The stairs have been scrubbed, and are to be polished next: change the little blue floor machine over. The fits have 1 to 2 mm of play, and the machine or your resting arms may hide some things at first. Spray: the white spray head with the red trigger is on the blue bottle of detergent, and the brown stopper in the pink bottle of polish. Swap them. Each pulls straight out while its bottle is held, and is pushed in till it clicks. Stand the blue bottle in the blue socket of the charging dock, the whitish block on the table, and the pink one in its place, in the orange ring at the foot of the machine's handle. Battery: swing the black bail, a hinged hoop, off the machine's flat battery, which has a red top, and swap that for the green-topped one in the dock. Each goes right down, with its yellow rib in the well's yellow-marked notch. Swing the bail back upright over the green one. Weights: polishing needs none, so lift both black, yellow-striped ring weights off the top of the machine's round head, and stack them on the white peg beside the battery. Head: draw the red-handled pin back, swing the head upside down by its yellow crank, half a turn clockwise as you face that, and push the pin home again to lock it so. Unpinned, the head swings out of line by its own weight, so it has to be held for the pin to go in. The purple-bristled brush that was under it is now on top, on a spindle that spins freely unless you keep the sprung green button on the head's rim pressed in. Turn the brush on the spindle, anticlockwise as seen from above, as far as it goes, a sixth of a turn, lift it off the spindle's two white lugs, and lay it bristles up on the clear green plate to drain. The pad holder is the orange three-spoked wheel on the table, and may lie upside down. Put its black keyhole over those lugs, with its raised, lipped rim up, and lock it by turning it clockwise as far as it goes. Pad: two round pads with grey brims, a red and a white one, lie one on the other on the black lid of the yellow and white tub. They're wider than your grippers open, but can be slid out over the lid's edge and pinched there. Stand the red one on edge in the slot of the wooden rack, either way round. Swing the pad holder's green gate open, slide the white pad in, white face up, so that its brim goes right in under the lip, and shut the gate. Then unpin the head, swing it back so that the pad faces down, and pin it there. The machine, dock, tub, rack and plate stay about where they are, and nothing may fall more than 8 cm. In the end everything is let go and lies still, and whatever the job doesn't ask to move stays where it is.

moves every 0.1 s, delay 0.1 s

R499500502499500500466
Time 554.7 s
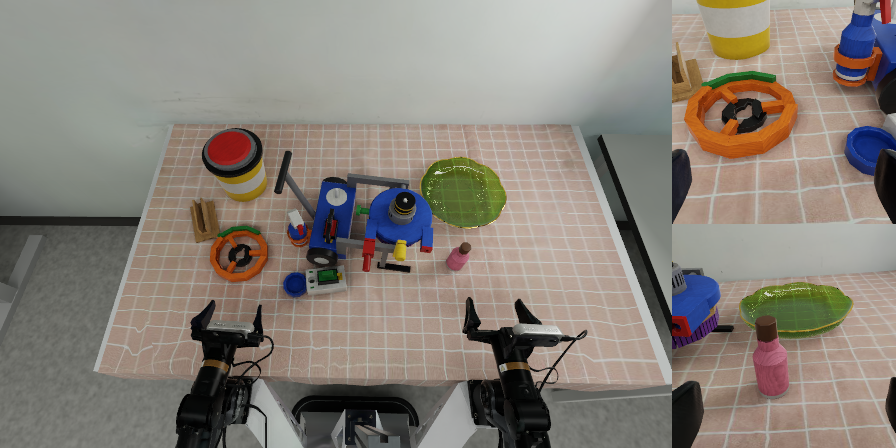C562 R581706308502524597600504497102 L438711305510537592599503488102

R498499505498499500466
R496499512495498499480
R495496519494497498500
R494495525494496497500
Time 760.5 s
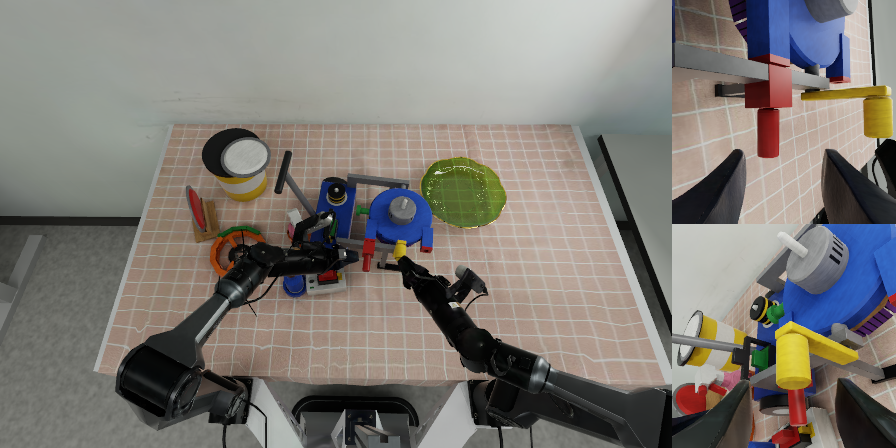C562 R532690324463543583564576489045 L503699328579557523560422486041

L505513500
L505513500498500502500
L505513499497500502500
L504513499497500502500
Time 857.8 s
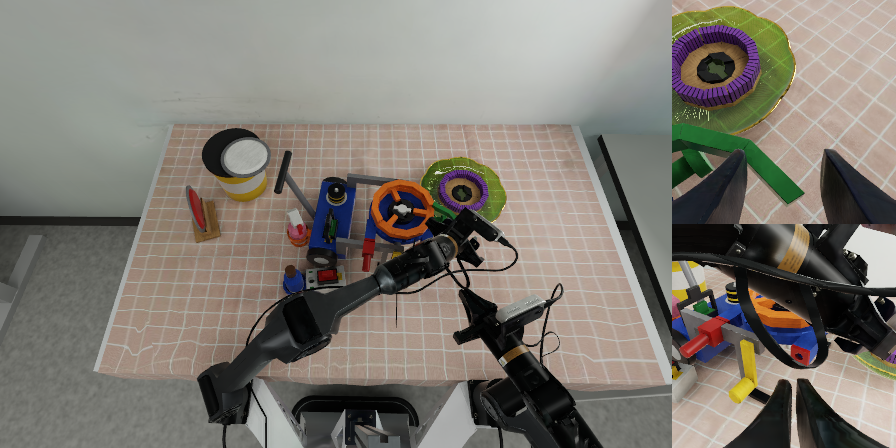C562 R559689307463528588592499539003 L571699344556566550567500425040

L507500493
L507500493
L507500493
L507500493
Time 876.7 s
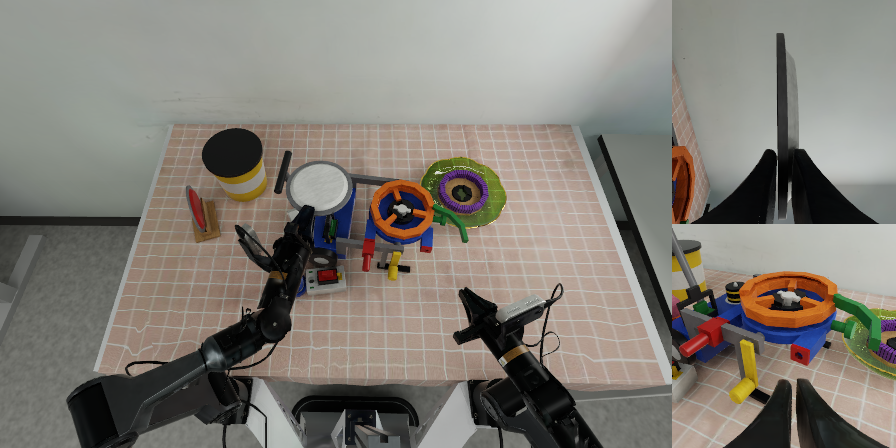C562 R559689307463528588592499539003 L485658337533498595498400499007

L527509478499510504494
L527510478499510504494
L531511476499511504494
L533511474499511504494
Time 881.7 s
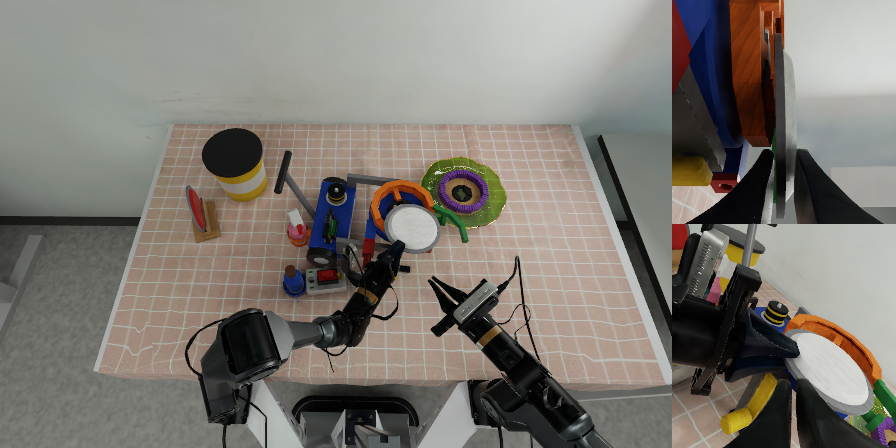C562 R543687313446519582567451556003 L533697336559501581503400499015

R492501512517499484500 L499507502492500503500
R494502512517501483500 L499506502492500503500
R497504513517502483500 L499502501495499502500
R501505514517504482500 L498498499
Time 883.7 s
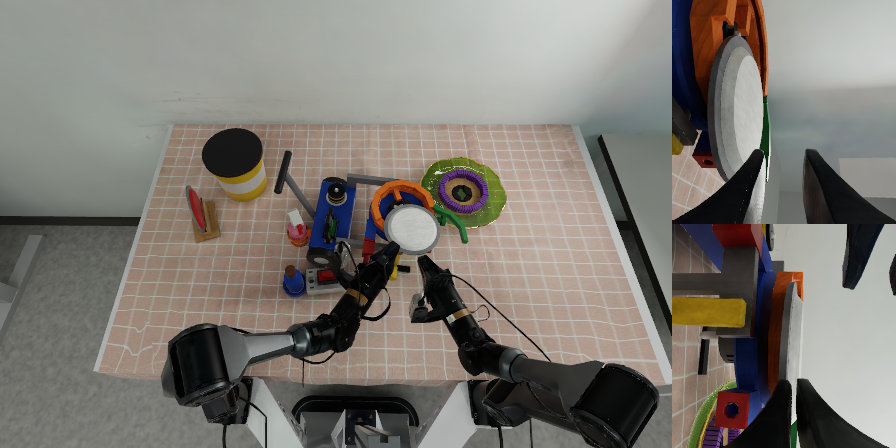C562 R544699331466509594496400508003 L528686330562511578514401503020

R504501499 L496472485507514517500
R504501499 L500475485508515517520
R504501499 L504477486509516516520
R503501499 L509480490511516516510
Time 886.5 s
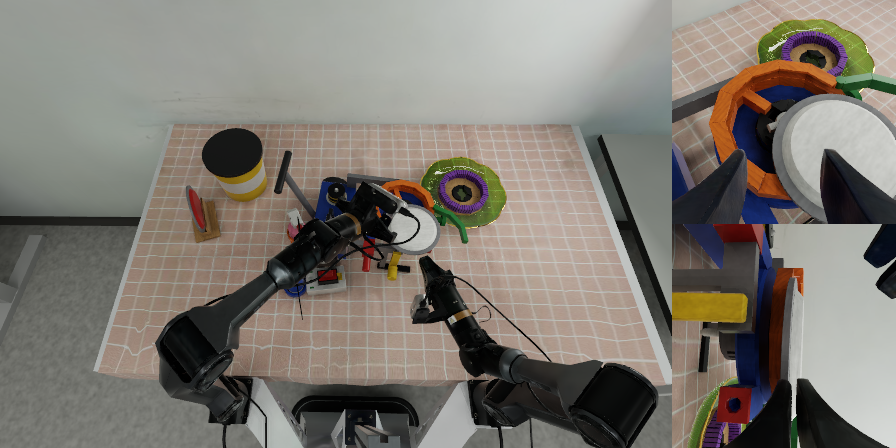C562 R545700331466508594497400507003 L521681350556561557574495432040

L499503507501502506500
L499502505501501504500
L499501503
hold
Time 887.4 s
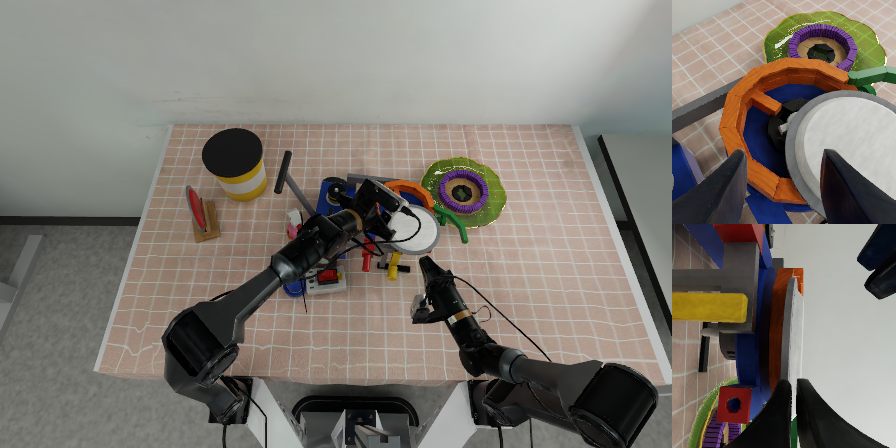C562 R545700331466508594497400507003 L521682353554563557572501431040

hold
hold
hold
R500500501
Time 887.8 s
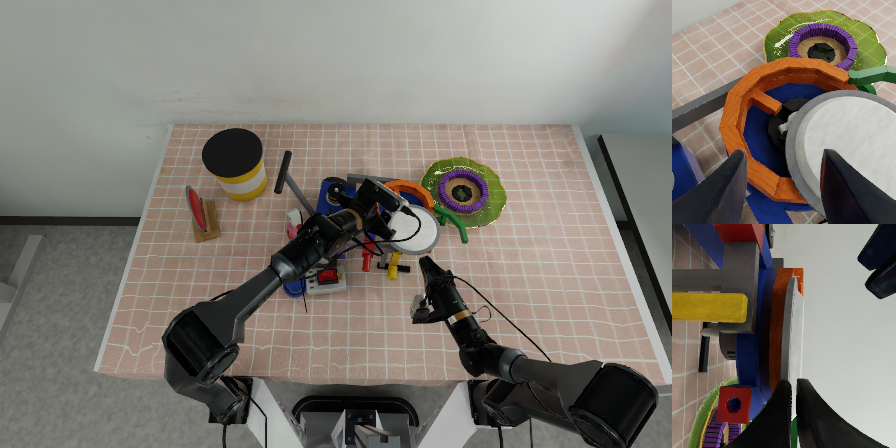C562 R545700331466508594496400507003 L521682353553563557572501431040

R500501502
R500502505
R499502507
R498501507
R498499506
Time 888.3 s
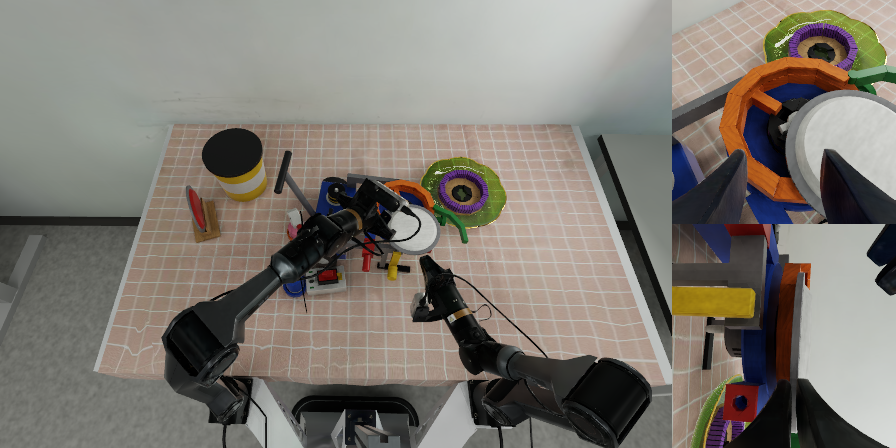C562 R545702332467509594496400508003 L521682353553563557572501431040

R497497505
R497496503
R497495502
R498495502
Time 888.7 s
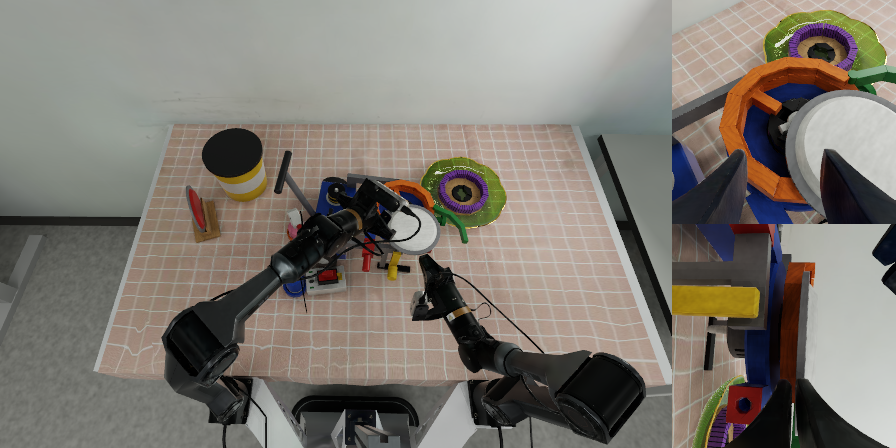C562 R545702333467510594496400509003 L521682353553563557572501431040

R498495502
R498496502
R498498503
R499499504
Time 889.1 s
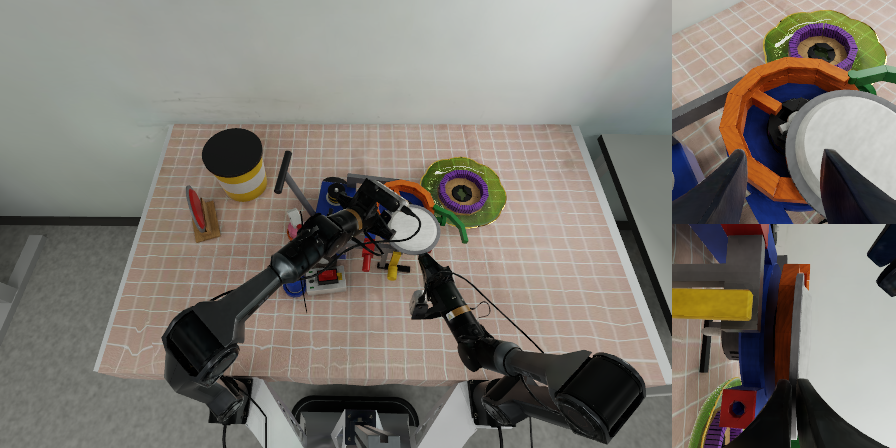C562 R545701334467508594496400507003 L521682353553563557572501431040

R498500507
R497501510
R496501513
R495502514
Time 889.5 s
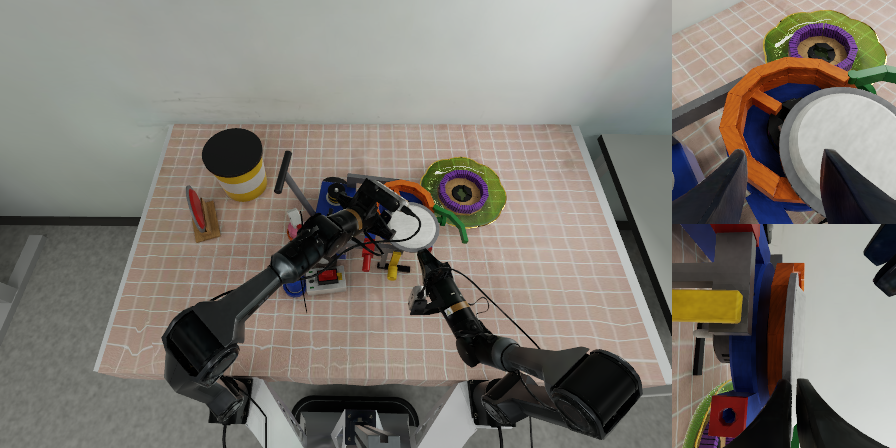C562 R544700336467507594497400507003 L521682353553563557572501431040

R495503515
R495504515
R495504515
R495504514
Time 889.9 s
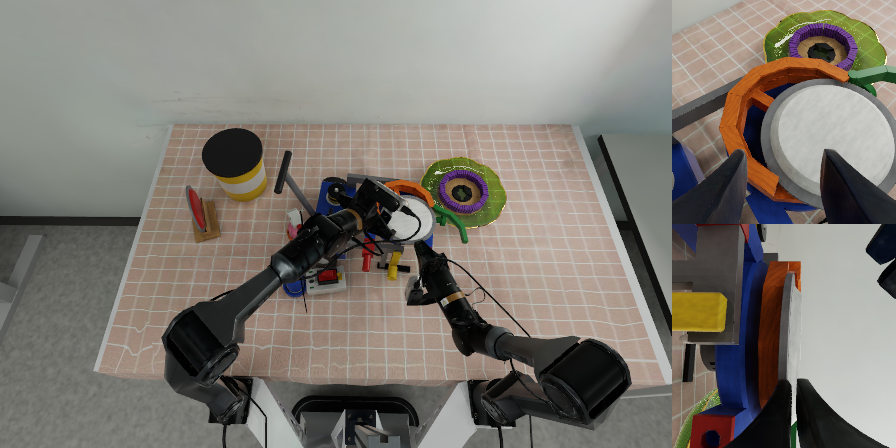C562 R543700341467506594497400506003 L521682353553563557572501431040

R496504509
R497504508
R498503508
R498503507
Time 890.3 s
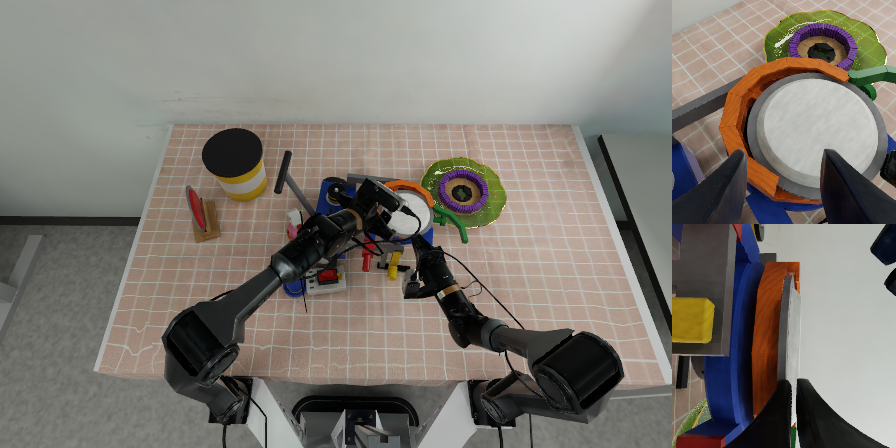C562 R541699345467506594497400506003 L521682353553563557572501431040

R498504507
R498504507
R498504506
R499505505
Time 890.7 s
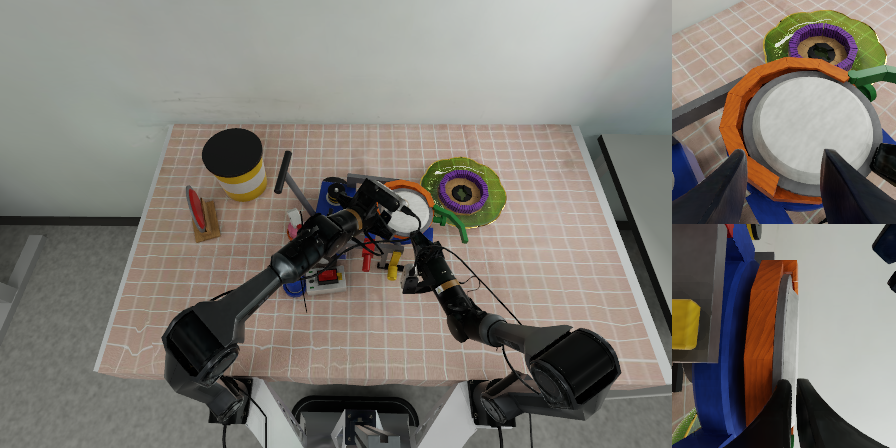C562 R541699347467506594497400506003 L521682353553563557572501431040

R499505504
R499505503
R500505502
R500506501
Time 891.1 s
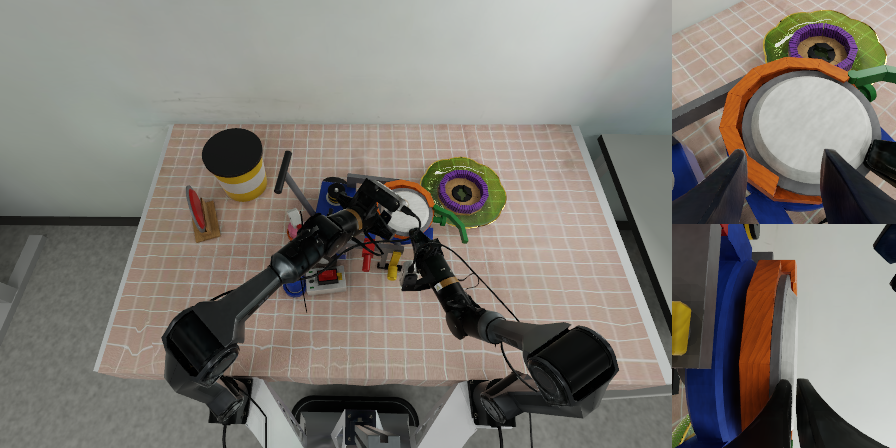C562 R540699349467506594497400506003 L521682353553563557572501431040

R500506500
R500506500
R500506500
R500506500
R500505500
R500505500
R501505499
R501505499
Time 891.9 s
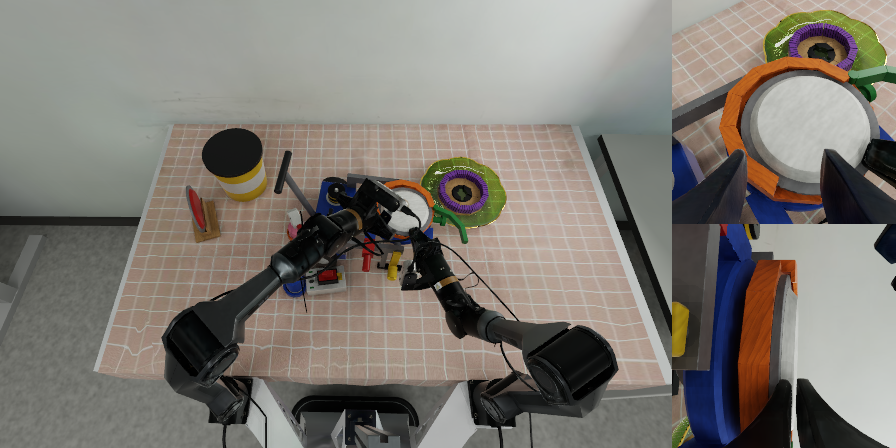C562 R540699349466507594497400506003 L521682353553563557572501431040

R501504499
R501504499
R500504499
R500503499
R500503499
R500503499
R500503499
R500502499
R500502499
R500502499
R500502500
R500502499
hold
R500501501
R500501502
R499501504
R498501507
R498500508
R499500508
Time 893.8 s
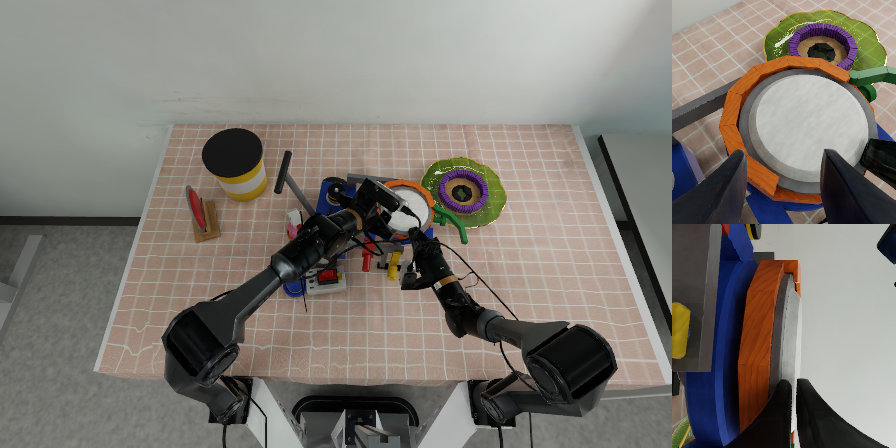C562 R540699350466507594497400506003 L521682353553563557572501431040

R499501506
R500501505
R500500504
R500500503
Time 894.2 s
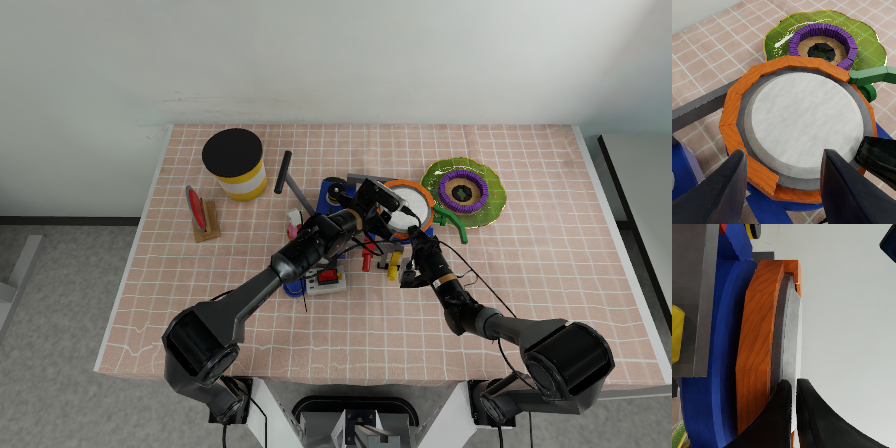C562 R540699351466507594497400506003 L521682353553563557572501431040

R500501503
R500501503
R500500503
hold
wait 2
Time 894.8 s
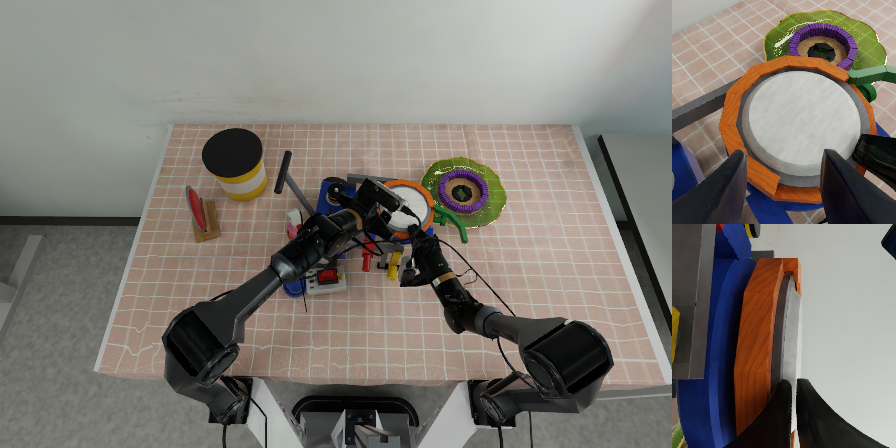C562 R540699351467507594497400506003 L521682353553563557572501431040

hold
R500496498
R500492497
R502490488
R504488480
R507488471
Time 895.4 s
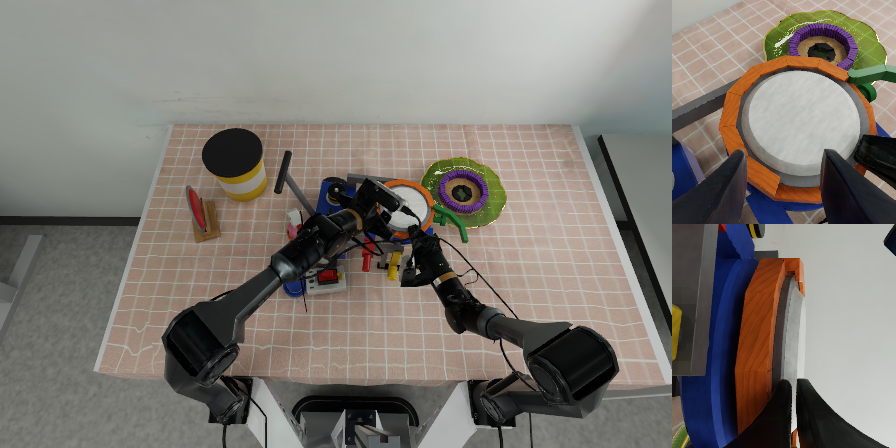C562 R540699350467510594497401510003 L521682353553563557572501431040

R509488466504500500500
R510482469506501502500
R512476473507502505500
R516475486504506510500
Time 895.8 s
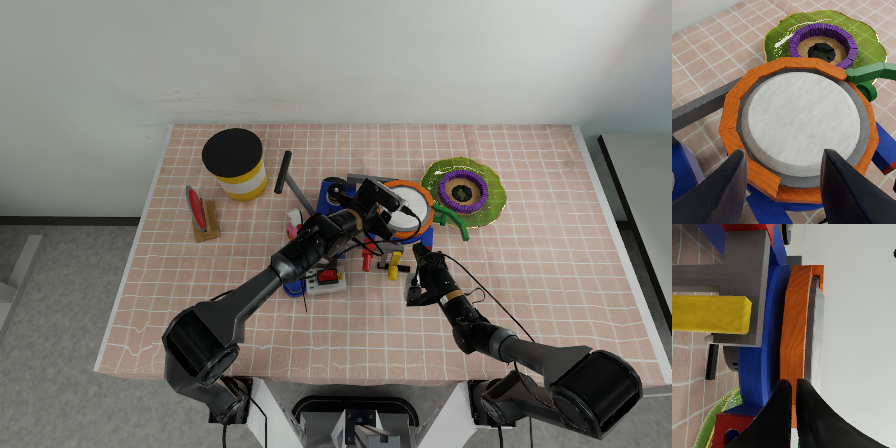C562 R543702339467516593494401515003 L521682353553563557572501431040

R521477498500509514500
R523478505498511517500
R525478508496512519500
R525476510497512521540
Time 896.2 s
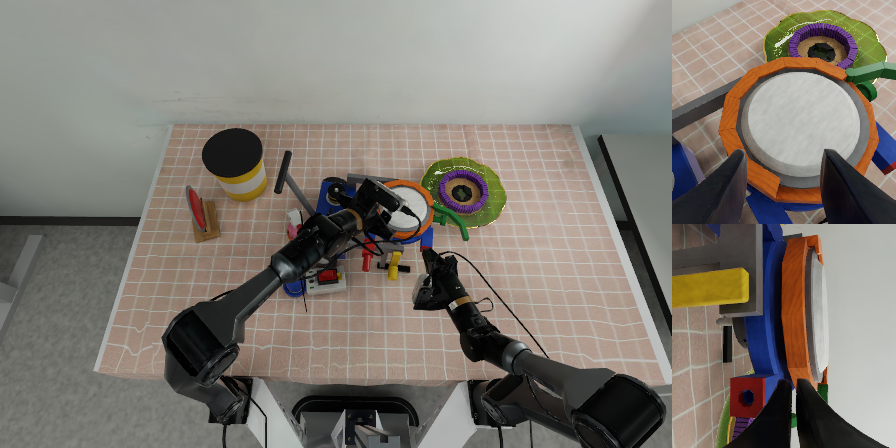C562 R550703337474523594508404525003 L521682353553563557572501431040

R525474510498513522540
R524474508499513522528
R523473507499513522509
R524473506499513522500
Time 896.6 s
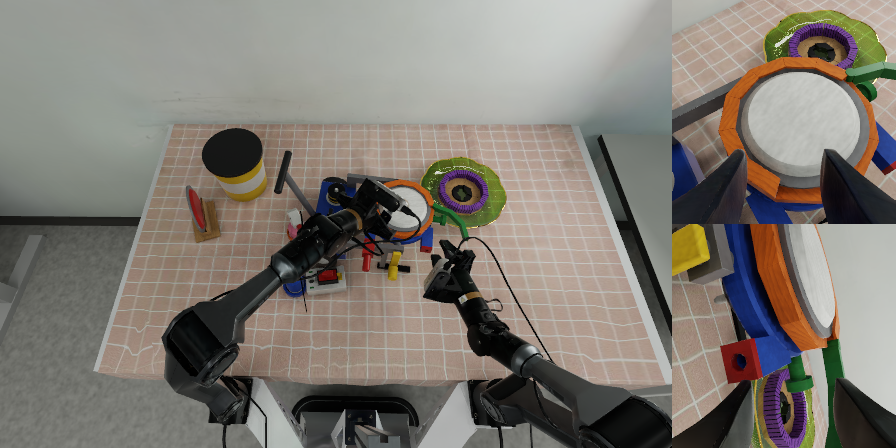C562 R556703338481529594529410533044 L521682353553563557572501431040

R523473506500512522500
R522472504500512522500
R520472503501512521500
R519471502502512521500
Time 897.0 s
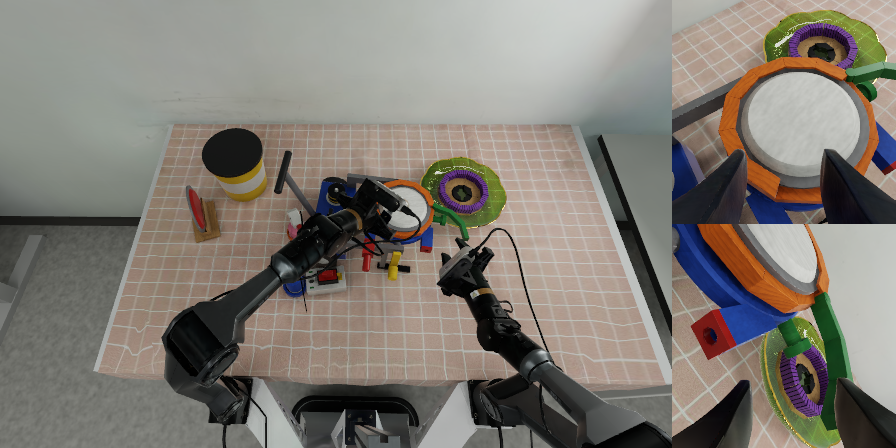C562 R563703338487536592552423537045 L521682353553563557572501431040

R520471501502513521500
R519470500502512522500
R518470499502512522500
R517470498502512522500
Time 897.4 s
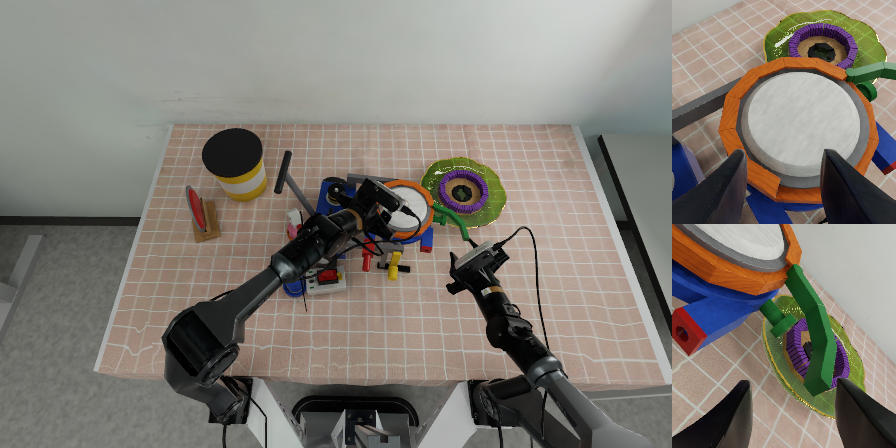C562 R568701337491541591573440534045 L521682353553563557572501431040

R516470497503512521500
R515469496504512521500
R515468495504512521500
R514468494504512521500
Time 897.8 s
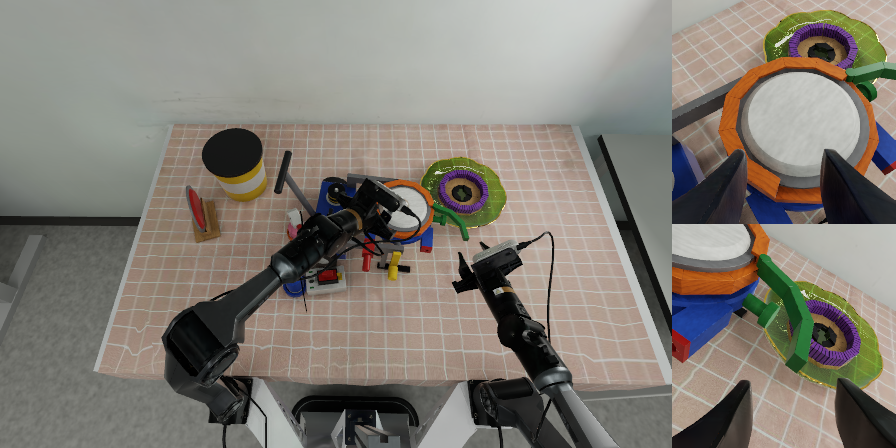C562 R572699334492546588588461528045 L521682353553563557572501431040

R512468493504512521500
R511468492504511521500
R510468491504511521500
R508469492505510517500
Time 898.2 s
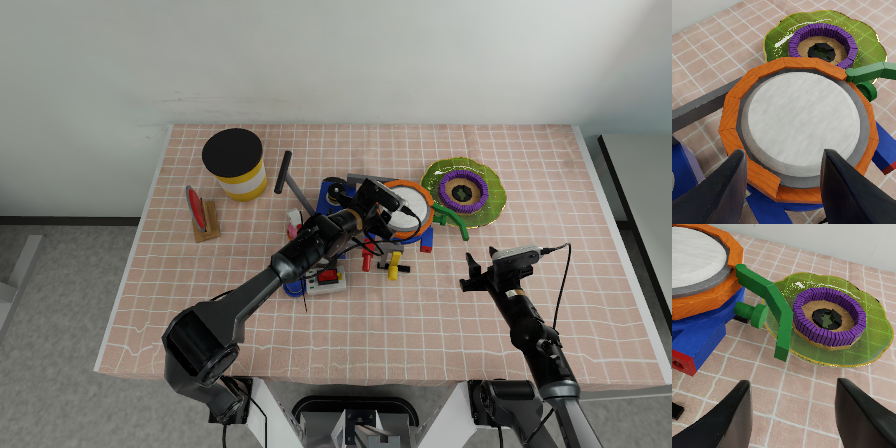C562 R574695331491549587597486519045 L521682353553563557572501431040

R507471494506508513500
R506474498507506507500
R506476501509504501500
R506476503510503499500
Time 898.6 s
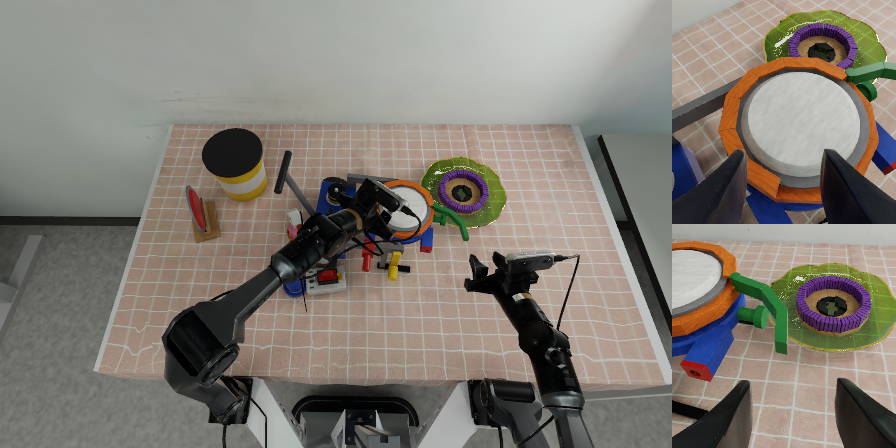C562 R574693328489551585599502512045 L521682353553563557572501431040

R506476504510503498500
R505477504510502497500
R505476504510502498500
R505480504509502498500
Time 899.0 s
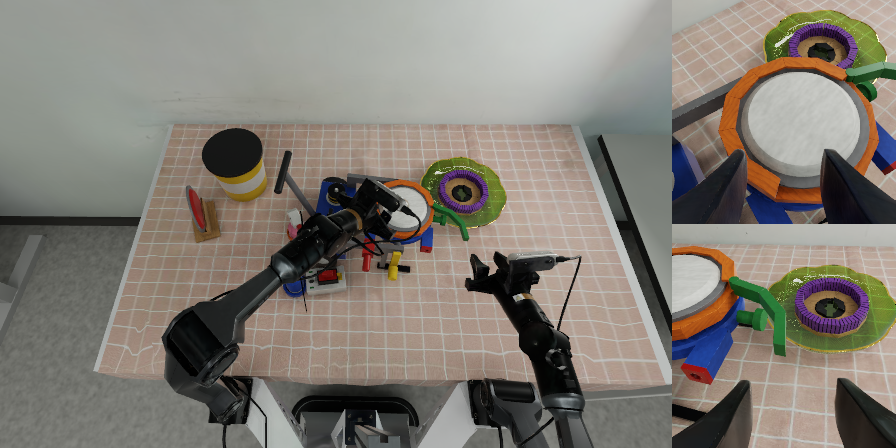C562 R575692328490549587599502511045 L521682353553563557572501431040

R504486503506501498500
R502493501503501499500
R500497500
hold
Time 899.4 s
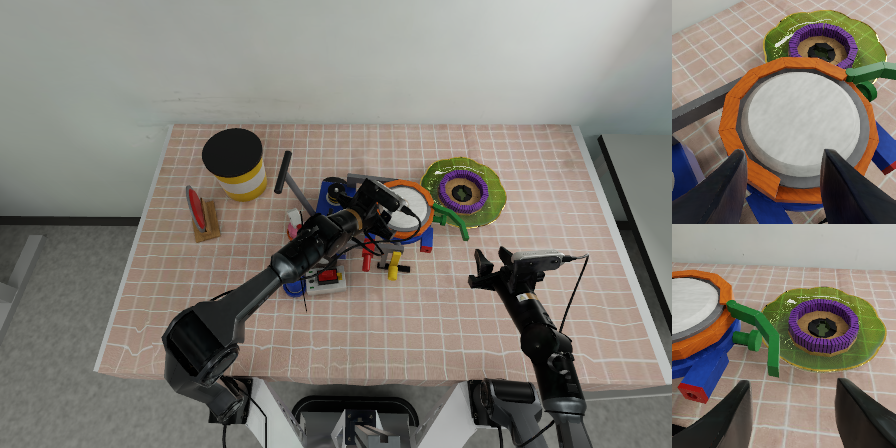C562 R576688329492544590600499509045 L521682353553563557572501431040

hold
hold
hold
R505505500497500499500 L506497501500501501540
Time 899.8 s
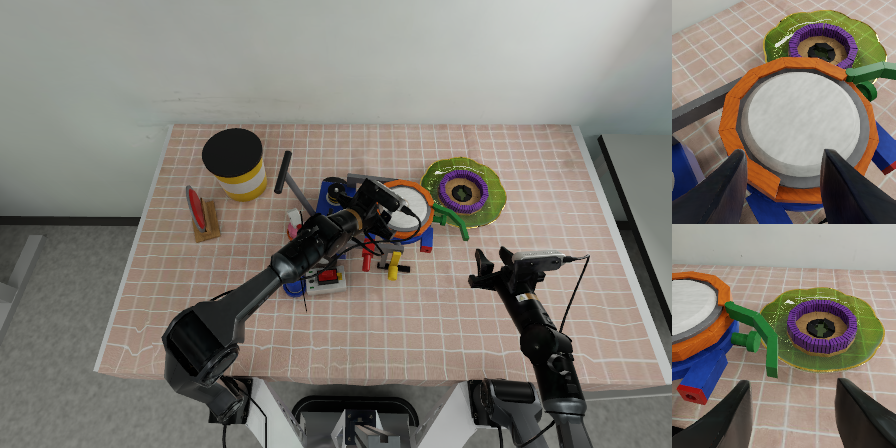C562 R576688329492544590600499509045 L521682353553563557572501431040

R509509500495501499500 L512494501500502503540
R518518499490502498500 L524489501500502505540
R524525497486502499500 L533487499500502507527
R518523498487500499500 L528491497499501506514
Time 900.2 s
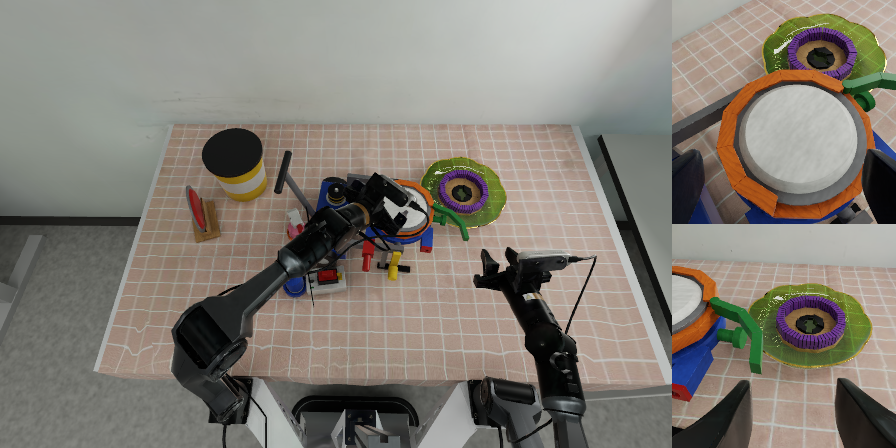C562 R581689329496547588600497506045 L525679355552564557571504430093

R516519498489498501500 L529500497500499507500
R517516498490497503500 L534507498501497508500
R515513498492497503500 L531509498501496507500
R513507499496496504500 L532513496503495506500
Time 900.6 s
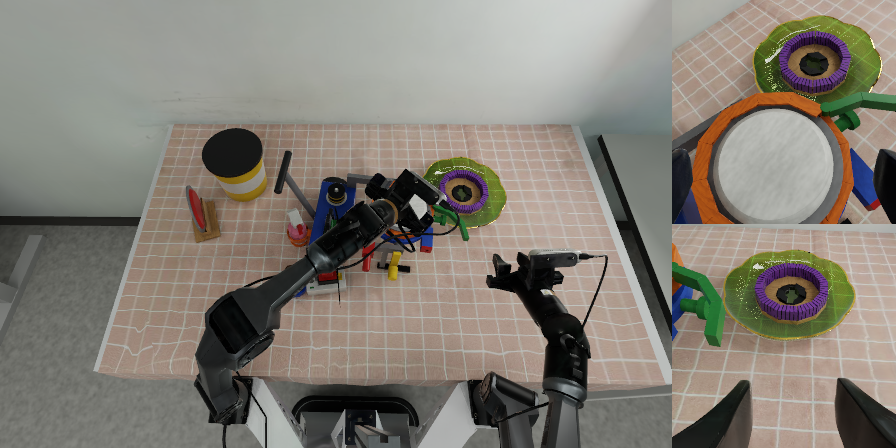C562 R589694328498557582600497505045 L536678355546567558571511430101

R513502500499496504500 L533516495505494505500
R515499500501496505500 L537517495506493504500
R509500501501496504500 L527513495505495503500
R510495501504496503500 L525511493506495501500
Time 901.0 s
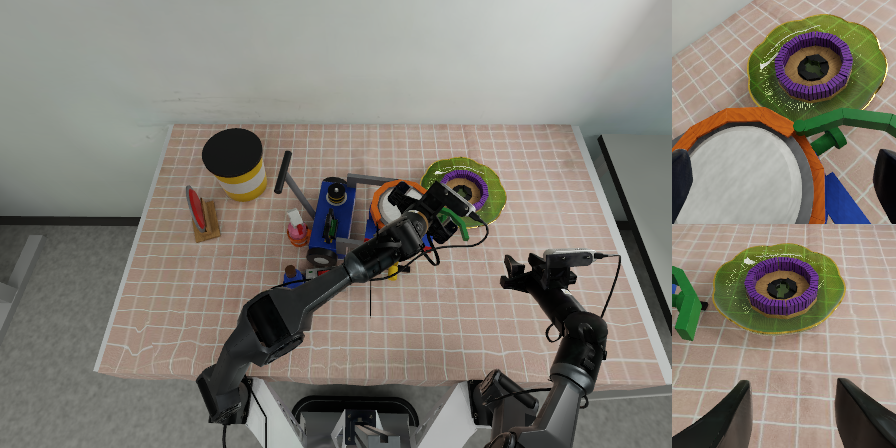C562 R595694328496558582600499506045 L548684354539566564573520435101

R512492501506497503500 L525508492507494500500
R513490501507497503500 L527506491508494499500
R510491501507496503500 L525507490507495499500
R507492501506497503500 L519506492505496499500
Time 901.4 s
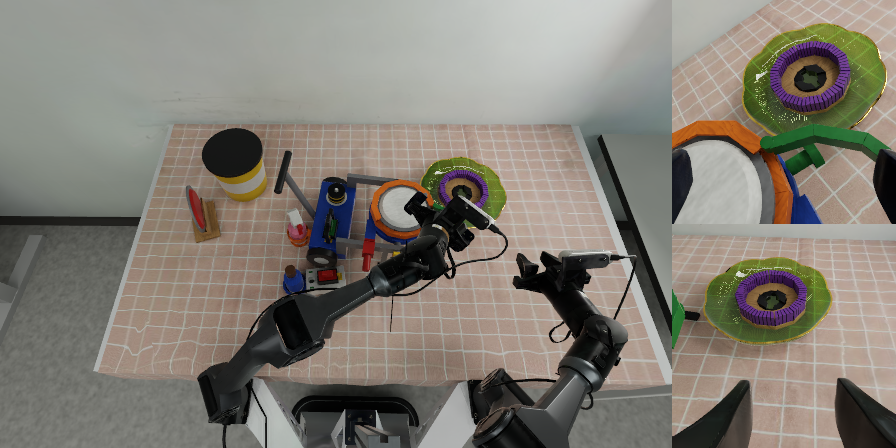C562 R601691328495552585600499507045 L558688351534560572576527441101

R506493501506497502500 L515503493504497499500
R505493501505498502500 L511501493504497499500
R504494501505498502500 L509500493504497498500
R503494501504498502500 L509500493503498498500
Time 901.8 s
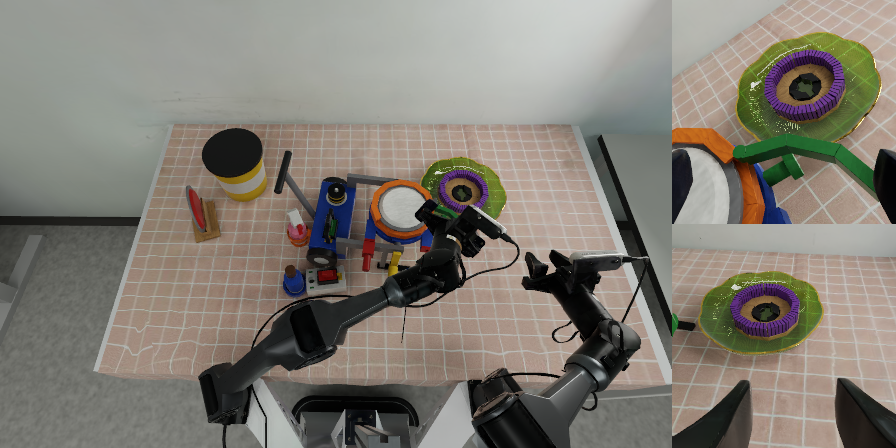C562 R604689328495548587600497507045 L561690350533557576578529444101

R502494501504498502500 L508500493503498498500
R502494501504498502500 L508500493503498499500
R503495500504498502500 L508500493503498499500
R501497501503498502500 L506499494
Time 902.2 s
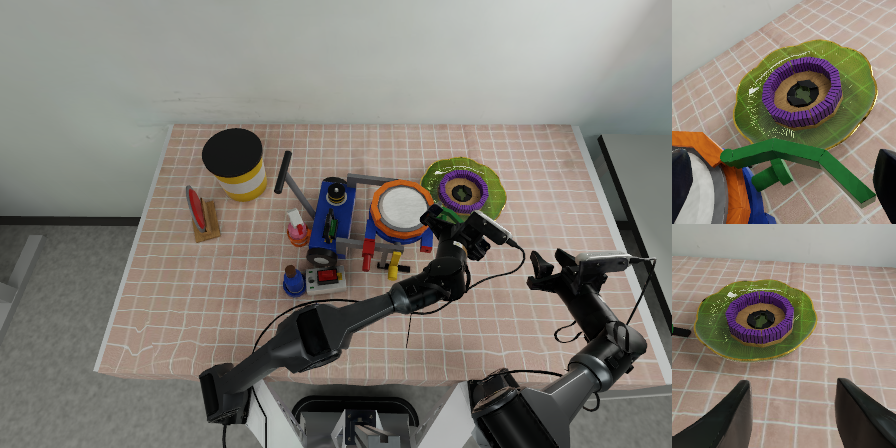C562 R606688328495546589600496507045 L564690349532553578579530447101

R498498501503498503500 L503499496
R497499501502498503500 L501499497
R497499501502498503500 L500498497
R497500501501498503500 L500498497
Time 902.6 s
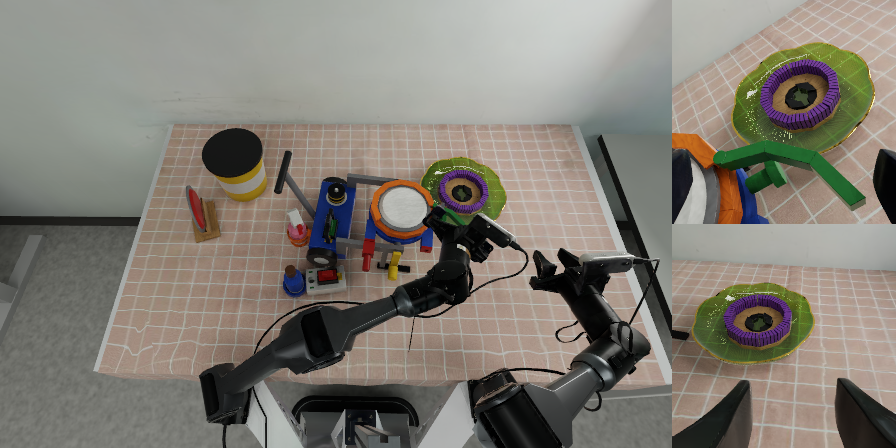C562 R607687328495544589600496507045 L565690348532552579579531447101

R496500501501498503500 L500499497
R497500501501498503500 L500499497
L500499498
hold
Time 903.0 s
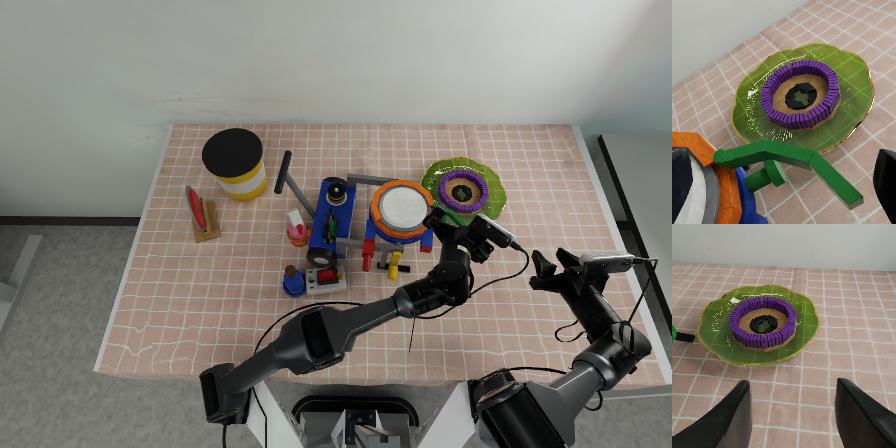C562 R606687328493544590600499509045 L565690348532552579580531448101

hold
hold
hold
L500503500
L501505500499499500500
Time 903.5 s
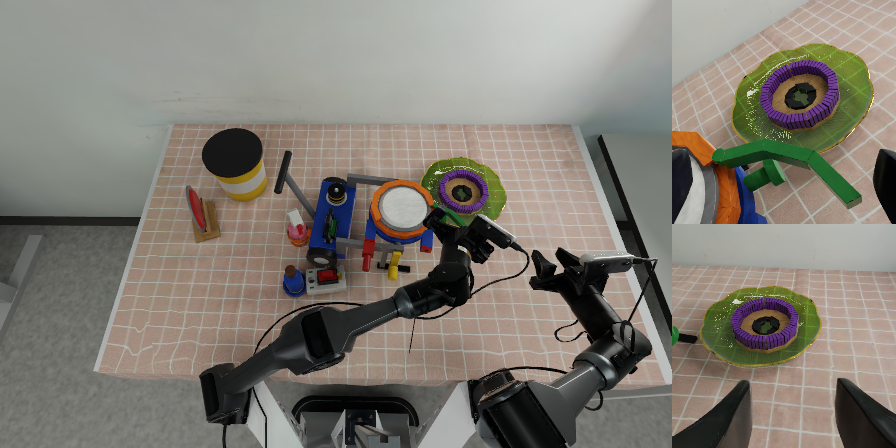C562 R606687328492543590600499509045 L565691348532552579580531448101

L502512501499498500500
L503518501500497499500
L504520501
L504520502
